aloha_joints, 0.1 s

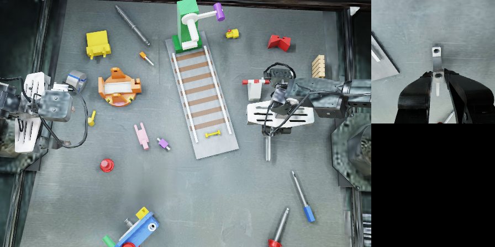R joints -14 -5 42 9 54 70, 30 -202 51, -12 0 -99, 2 -100 0, 13. L joints -8 -48 43 4 65 -11, -15 259 211, -1 -47 -88, 100 1 -1, 65. Camera -184 7 948, 25 1 -97, 5 -100 1
[-0.141, -0.842, 0.754, 0.076, 1.141, -0.184, 1.00, -0.251, -0.085, 0.733, 0.151, 0.937, 1.227, 0.21]

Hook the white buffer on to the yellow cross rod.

[-0.136, -0.830, 0.733, 0.074, 1.140, -0.173, 1.00, -0.238, -0.066, 0.698, 0.146, 0.984, 1.247, 0.00]
